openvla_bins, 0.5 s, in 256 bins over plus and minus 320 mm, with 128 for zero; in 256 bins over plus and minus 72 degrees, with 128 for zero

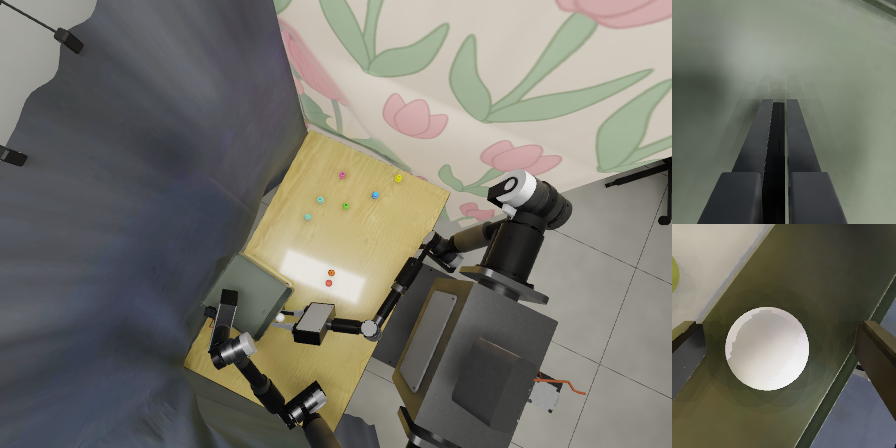R -178 304 1148, -95 -2 31, -30 35 -89, 58. L -340 241 1104, -23 -24 94, 28 -94 -17, 0. Camera 1359, 0 -12 -99

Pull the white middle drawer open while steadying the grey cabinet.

122 124 129 128 128 128 177 128 129 130 128 128 128 1
